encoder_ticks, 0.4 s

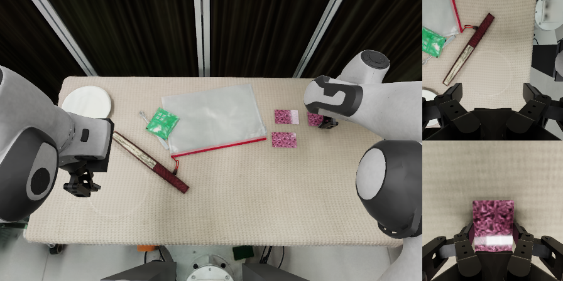R joints -11 36 -3 -110 3 146 30, 609 -392 18, 1 0 -100, -100 1 -1, 54. L joints -1 -40 1 -153 -1 113 45, 333 251 298, 0 -3 -100, -100 -1 0, 85. Camera 184 -1 864, 36 0 -93, 2 -100 0
1927,2457,2018,795,2081,3712,2393,54,2040,1596,2061,304,2038,3337,2563,85

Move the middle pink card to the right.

1927,2455,2018,792,2081,3712,2393,46,2040,1596,2061,304,2038,3337,2563,85
